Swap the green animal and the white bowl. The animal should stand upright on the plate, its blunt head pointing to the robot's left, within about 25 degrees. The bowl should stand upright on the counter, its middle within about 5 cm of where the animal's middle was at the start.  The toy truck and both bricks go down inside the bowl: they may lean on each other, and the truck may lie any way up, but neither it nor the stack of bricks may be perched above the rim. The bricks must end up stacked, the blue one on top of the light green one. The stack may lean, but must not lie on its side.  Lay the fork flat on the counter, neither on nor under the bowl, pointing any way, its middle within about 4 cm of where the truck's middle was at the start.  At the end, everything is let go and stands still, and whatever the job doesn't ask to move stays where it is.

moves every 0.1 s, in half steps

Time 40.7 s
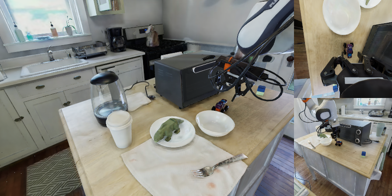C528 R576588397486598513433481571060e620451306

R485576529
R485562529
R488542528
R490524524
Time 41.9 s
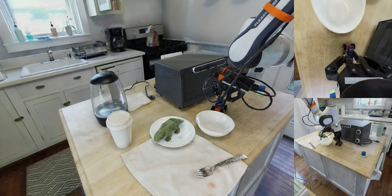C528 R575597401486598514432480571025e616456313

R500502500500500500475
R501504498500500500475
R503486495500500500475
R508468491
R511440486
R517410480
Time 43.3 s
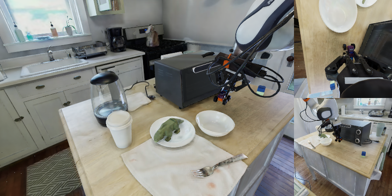C528 R576584400485598515431479570025e621450305

R511482477
R507484483
R503490488
R500496496
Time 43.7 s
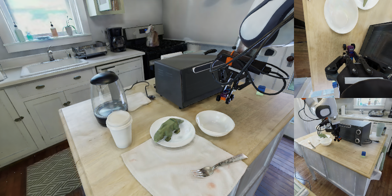C528 R577581397486598514432480570025e622449302

hold
R500506504
R500506504
R499506506
R497504505
R497504505
R497504505
R497504505
R497504505
R497504505
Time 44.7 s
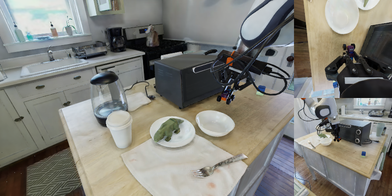C528 R578582397486598513432481571025e622448302

R496502507
R496500507
R497500505
R498500503
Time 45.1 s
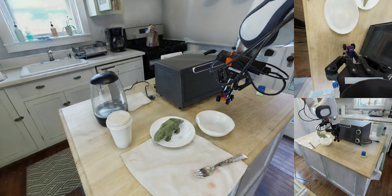C528 R577582397486598513432481571025e622449302

hold
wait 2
R486498485501478505490
R473498468503458511490
R459498451501436517490
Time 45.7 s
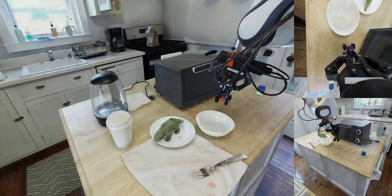C528 R574582396483598512425479562025e622449302

R459496439502426520490
R463494432504420521490
R465492426504418521490
R464488423503416523490
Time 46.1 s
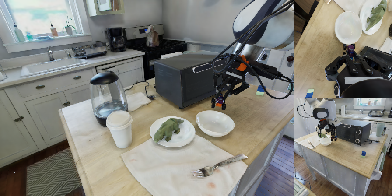C528 R567583388470595504409470529025e623449303

R463484420503416523490
R461482421503414523490
R460480423503414523490
R457484428502416524490
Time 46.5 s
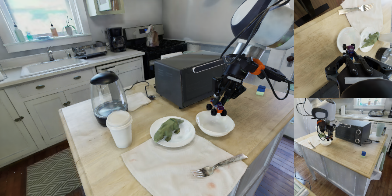C528 R561584377463592490408462489025e623449303

R456488432501416526490
R461514444501436522490
R464540455501456517490
R473558470499476513490
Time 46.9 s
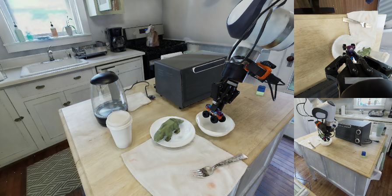C528 R556586369461590479419456461025e623450305

R482564483498488511490
R489556498500496507490
R493544508503498506490
R492524509503500506490
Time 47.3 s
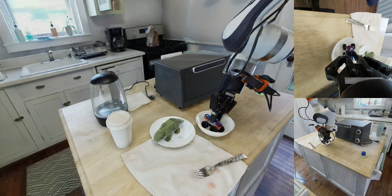C528 R555594367461589475421454459025e621453310

R492510509503500506490
R493500508503500506490
R495498504503500506490
R495500504503500506514
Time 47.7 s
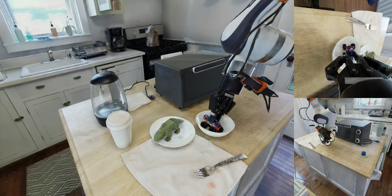C528 R555595367461589476422454459025e621454312

R495500504503502506513
R498500503502502504513
R501502503502500501505
hold
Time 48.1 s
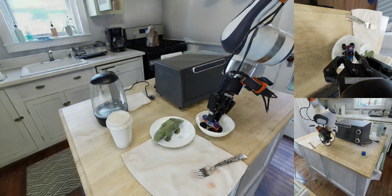C528 R554595368459588477422453459038e621454312

hold
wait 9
R508486502
R515470506
R525448513
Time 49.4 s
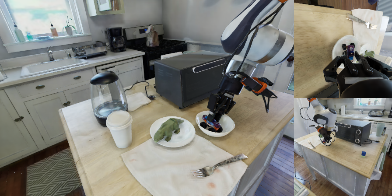C528 R554595368459588477422453458038e621454312

R536428517
R537418501495524492500
R532418484490550485500
R515440451487568478500
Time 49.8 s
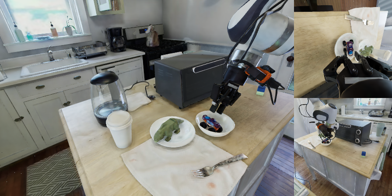C528 R558587371459589482416455469038e623450305

R499462423487578474500
R485482408489584471500
R477494401489586471500
R476498402491588472500
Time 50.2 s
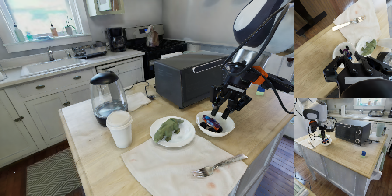C528 R555585360466594491406467508038e622446295

R482498408491586472500
R486498417492582474500
R492494439495564481500
R491494444494562483500
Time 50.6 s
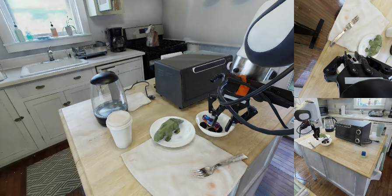C528 R551587348477597498412480543038e620444288

R496492460496548486500
R491496455495552485500
R494494464497542489500
R489498452495552485500
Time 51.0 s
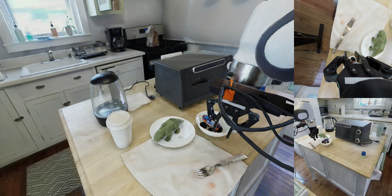C528 R549588343482598499421486560038e620443286

R491496460498542487500
R488498446496556484500
R485500435492568479500
R485502426491574476500
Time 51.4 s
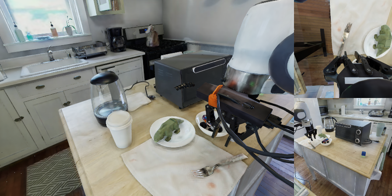C528 R546589335490599501442493581038e619443285

R484502425490576473500
R487496451493554480500
R493492477495534485500
R498492496496518491500
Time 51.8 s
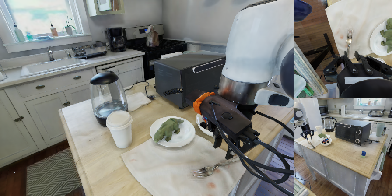C528 R544590327497600500462499593038e618443283

R502494504498512492500
R502496504498508492500
R502496504498506492500
R501496503499504495500
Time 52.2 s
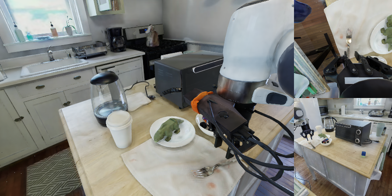C528 R544589327500600499466501594038e618443283

hold
hold
hold
hold
